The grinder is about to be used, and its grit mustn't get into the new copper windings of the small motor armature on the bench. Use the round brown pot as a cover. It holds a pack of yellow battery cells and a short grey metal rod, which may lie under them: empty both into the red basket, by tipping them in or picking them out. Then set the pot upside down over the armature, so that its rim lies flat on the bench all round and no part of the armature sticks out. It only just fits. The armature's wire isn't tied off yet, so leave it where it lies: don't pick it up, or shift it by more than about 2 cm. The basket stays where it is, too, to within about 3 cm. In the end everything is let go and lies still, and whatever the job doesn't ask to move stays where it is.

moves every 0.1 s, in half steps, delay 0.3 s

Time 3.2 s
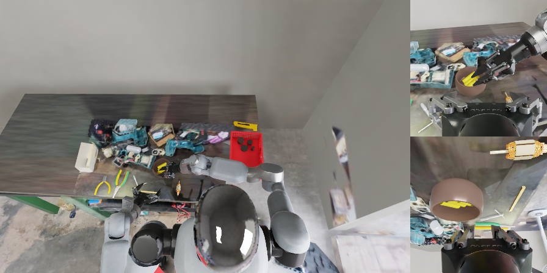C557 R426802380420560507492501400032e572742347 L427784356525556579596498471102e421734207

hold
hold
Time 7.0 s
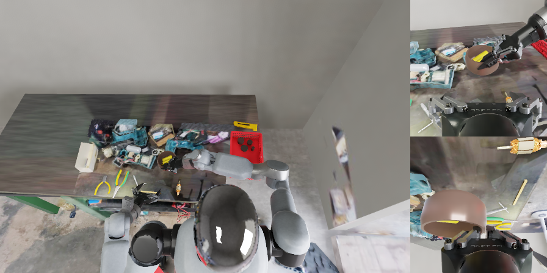C557 R433792384422562511487502401011e579738348 L427783356525555579596498471102e420734207

R627482527498544502490
R623482526497542506490e588504447 Le478476500
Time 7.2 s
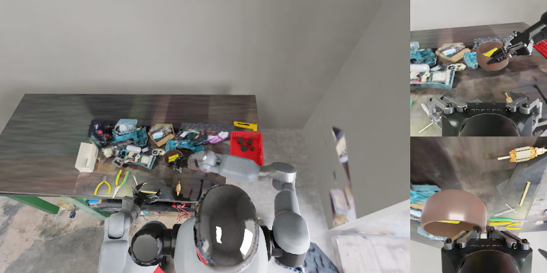C557 R442790387424562521475502403011e587739346 L427783356525556579596499471102e418731207

R623486528497544508490e583494449 Le472470499
R622484534497546508490
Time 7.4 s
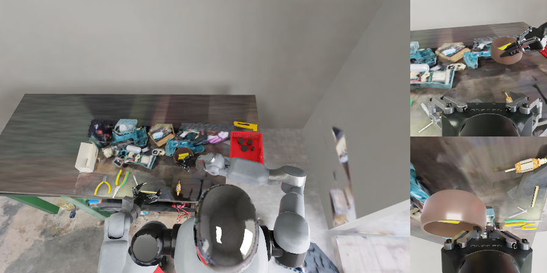C557 R455788391429563532460502408011e596740341 L427784356525556579596499471102e417731207

R615482531493546515490
R612478534493546521490
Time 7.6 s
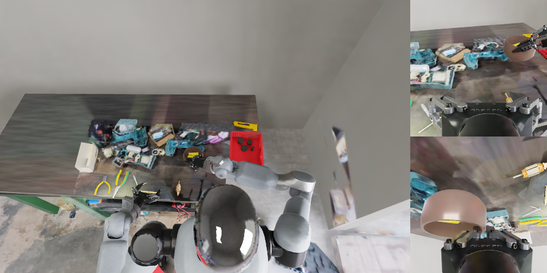C557 R468787395434562542446499416011e605741335 L427783356525555580596498471102e416729207

R610480536490548527490 Le482480501
R606478535489550531490 Le477474502
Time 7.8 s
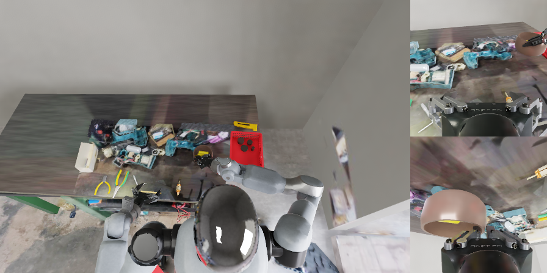C557 R480786398440561552432496426011e612741330 L427784356525556579596499471102e414727207

R600478532491550533490
R594480531490548535490
